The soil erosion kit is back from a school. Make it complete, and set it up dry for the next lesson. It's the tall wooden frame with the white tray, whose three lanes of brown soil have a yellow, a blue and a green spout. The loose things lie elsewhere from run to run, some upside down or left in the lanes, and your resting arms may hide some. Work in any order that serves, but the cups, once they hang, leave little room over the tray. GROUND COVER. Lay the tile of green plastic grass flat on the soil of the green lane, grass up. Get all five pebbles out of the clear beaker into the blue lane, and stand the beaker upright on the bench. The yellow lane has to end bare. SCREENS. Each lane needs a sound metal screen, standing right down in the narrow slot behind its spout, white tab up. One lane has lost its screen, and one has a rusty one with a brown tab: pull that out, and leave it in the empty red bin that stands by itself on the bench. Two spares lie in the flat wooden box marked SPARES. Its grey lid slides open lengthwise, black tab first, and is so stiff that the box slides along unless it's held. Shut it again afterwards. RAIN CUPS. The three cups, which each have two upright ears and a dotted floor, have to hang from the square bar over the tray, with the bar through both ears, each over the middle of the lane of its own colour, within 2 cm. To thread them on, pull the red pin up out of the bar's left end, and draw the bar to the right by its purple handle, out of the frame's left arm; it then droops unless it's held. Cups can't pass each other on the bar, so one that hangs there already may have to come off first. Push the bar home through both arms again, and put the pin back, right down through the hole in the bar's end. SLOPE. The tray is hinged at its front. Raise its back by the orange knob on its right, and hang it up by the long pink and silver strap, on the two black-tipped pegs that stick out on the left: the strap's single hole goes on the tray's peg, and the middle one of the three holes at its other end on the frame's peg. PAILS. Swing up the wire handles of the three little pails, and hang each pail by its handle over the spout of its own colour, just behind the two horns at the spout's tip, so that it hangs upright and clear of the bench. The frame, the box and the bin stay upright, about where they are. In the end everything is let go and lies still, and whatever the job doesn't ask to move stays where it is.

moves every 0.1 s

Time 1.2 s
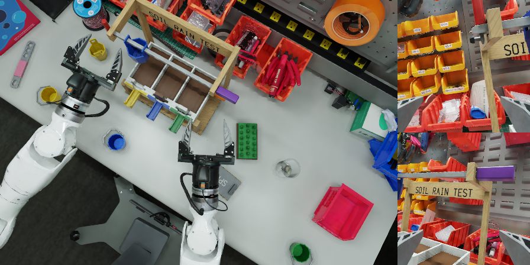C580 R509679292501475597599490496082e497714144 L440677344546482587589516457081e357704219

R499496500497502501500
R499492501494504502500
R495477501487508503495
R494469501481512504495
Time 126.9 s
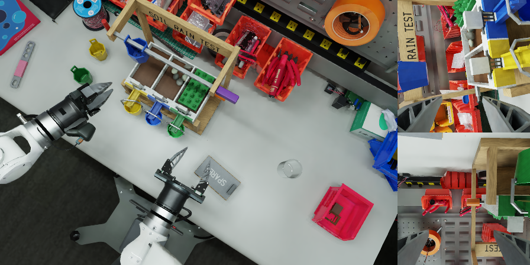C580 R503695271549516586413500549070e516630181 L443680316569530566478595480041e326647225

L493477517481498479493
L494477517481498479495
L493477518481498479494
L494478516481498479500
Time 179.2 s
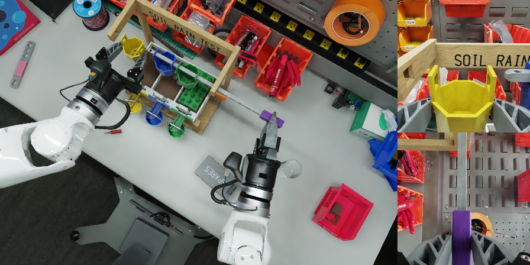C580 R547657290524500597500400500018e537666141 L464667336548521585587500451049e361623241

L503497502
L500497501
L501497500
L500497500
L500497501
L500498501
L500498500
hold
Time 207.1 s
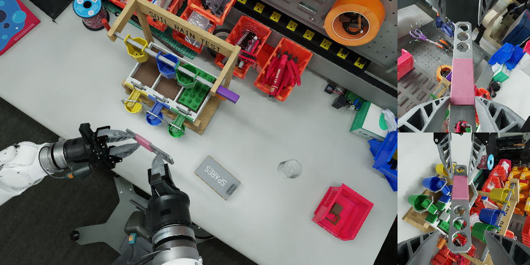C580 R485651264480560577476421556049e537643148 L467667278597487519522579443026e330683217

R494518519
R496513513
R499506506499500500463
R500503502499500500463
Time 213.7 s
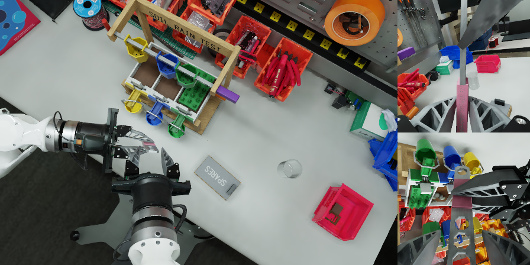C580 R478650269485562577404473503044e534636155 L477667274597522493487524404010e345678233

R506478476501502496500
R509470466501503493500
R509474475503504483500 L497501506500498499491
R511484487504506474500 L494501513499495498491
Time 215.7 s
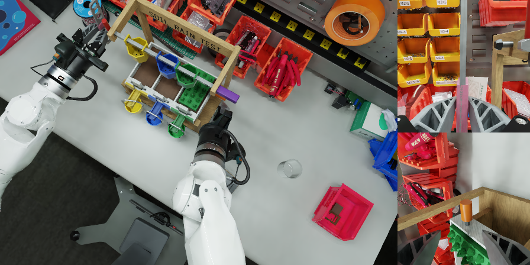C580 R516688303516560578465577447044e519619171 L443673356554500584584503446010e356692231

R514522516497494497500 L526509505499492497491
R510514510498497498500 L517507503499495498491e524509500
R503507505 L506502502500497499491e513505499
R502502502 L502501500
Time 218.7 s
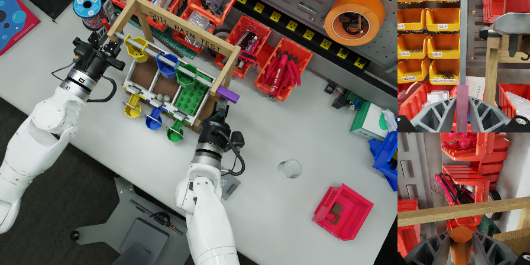C580 R519690314523523595488597480020e520632178 L449676357549500587587500451010e365695231

hold
hold
hold
hold
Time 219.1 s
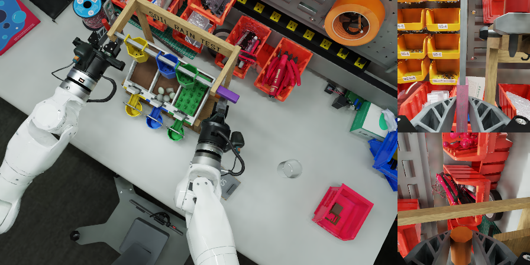C580 R518690314523522595489597480020e519632178 L449676357549500587587500451010e365695231

hold
hold
hold
hold
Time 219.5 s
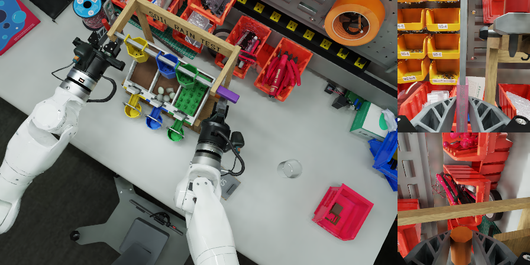C580 R518690314523522595489597480020e519632178 L449676357549500587587500451010e365695231

hold
hold
hold
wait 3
L503499500499500500491
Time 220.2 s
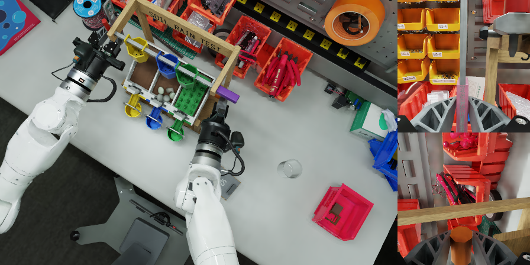C580 R518690314523522595489597480020e519632178 L448676357548500588588500452010e365695232

L505498499
L507497498
L508498497
L509498496
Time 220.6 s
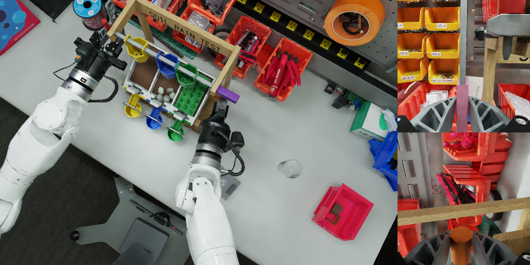C580 R518690314523522595489597480020e519632178 L450675357548501588588500452010e366695232

L508498495
L509498495
L509499495
L509500495
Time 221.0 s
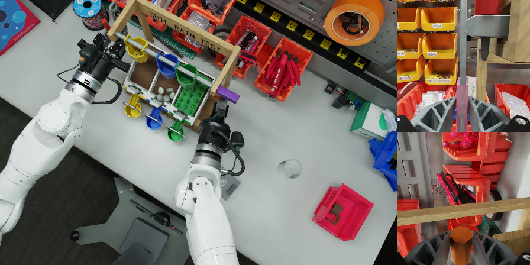C580 R518690314523522595489597480020e519632178 L452675355548501588588500452010e367695232

L508499495
L509499496
L507499497
L504499498
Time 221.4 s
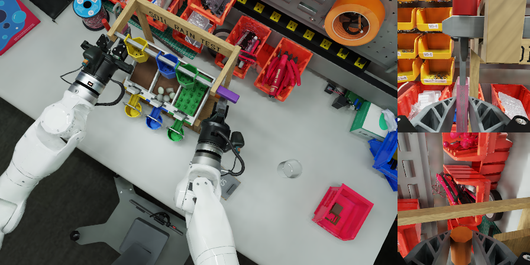C580 R518690314523522595489597480020e519632178 L454675354548501588588500452010e368696232

L502499499
L502499499
L502499499
L502499499
L502499499
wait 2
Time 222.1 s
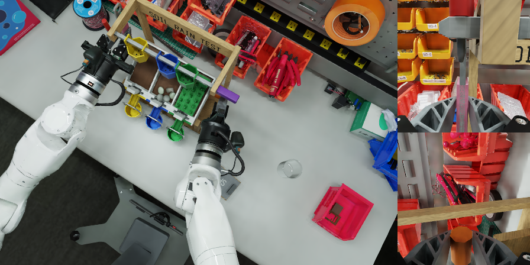C580 R518690314523522595489597480020e519632179 L455675354548501587587500452010e369696232

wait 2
R500502501497500502500 L500502500
R501505503495500503500 L500504500
R501505503495500503500 L500504500
R501504503495500503500 L500504500
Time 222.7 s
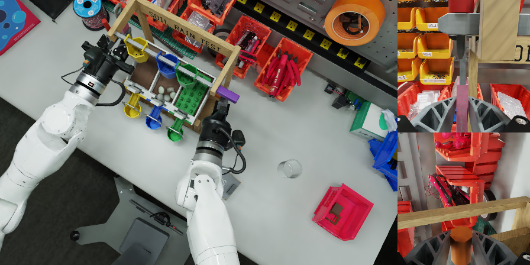C580 R519691314523528593486596475020e519631179 L455675354548500588588499452010e369696232

R501502502497500502500 L500502500
hold
hold
hold
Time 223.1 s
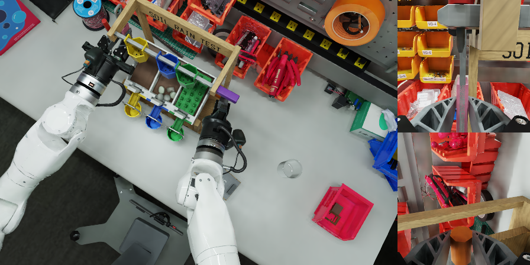C580 R519692315522531593485595472020e518630179 L455676354548501588588500452010e369696232

hold
R500500501500500500520 L500499500499500500515
R500500501500500500520 L500499500499500500515
R499501500500500500512 L500499500500500500511
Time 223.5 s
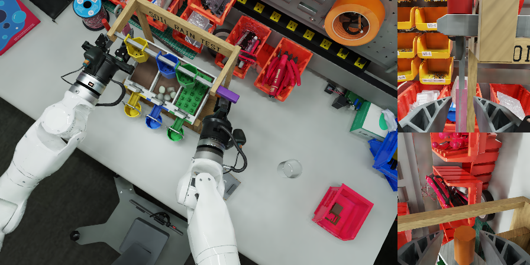C580 R519692315522530593485595472039e518630179 L455675354549501587587499451022e369696232

L499503500
L499503500
L500502500
hold
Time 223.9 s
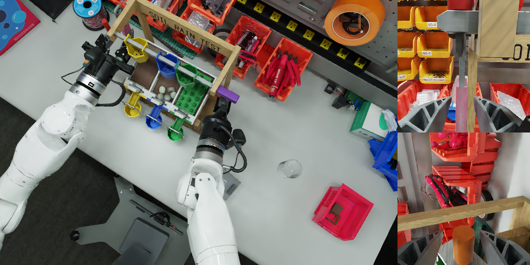C580 R519692315522531593485595472039e518631179 L455676354549501587587499451023e369696232

R498498494 L496501495
R497496488 L493501489
R496491477 L486500478
R494487467 L482499469
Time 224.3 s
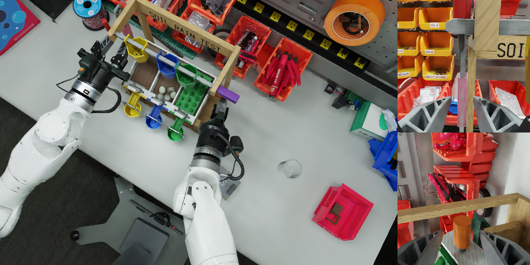C580 R517690308522530593485595472039e521628175 L451676347548501587588499452023e363698228

R494488466 L482499468
R494489469 L483500471
R497493478 L488500480
R499495486 L492500487
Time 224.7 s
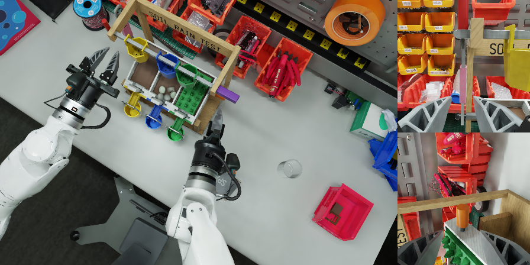C580 R514686298522531593485595472039e525623167 L446676337549501587587499451023e355701222

R501498493 L496499494
R502499497 L498500499
R502500499
R503500499
R503500499
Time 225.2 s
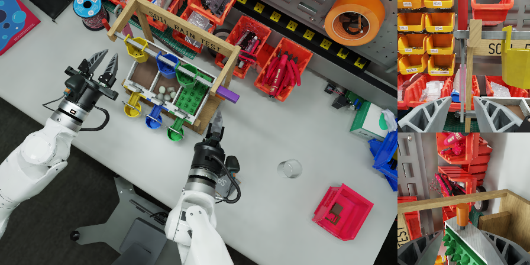C580 R514686297522531593485595472039e525623165 L445676336549501587587499451023e354701221

R503500499
hold
hold
hold
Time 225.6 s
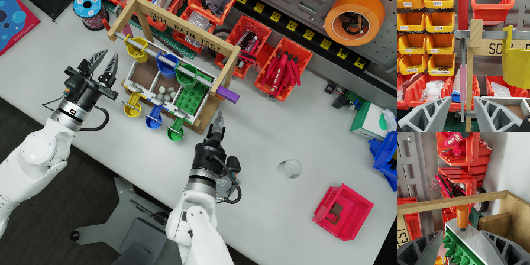C580 R515686296522531593485595472039e525623165 L445676336549501587587499451023e354701221

hold
hold
hold
hold
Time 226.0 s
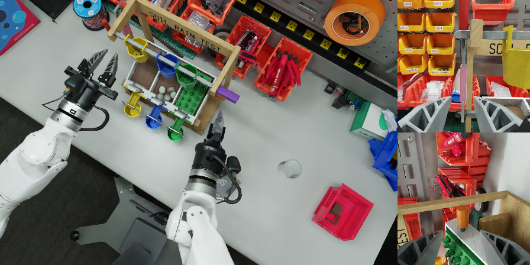C580 R515686296522531593485595472039e525623165 L445676336549501587587499451023e354701221

hold
hold
hold
hold
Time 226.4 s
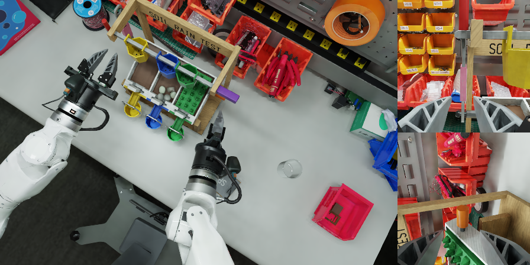C580 R515686296522531593485595472039e525623165 L445676336549501587587499451023e354701221

hold
hold
hold
hold
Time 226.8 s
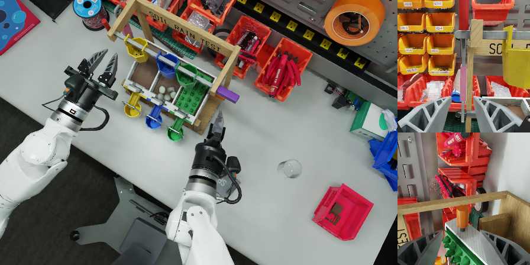C580 R515686296522531593485595472039e525623165 L445676336549501587587499451023e354701221

done
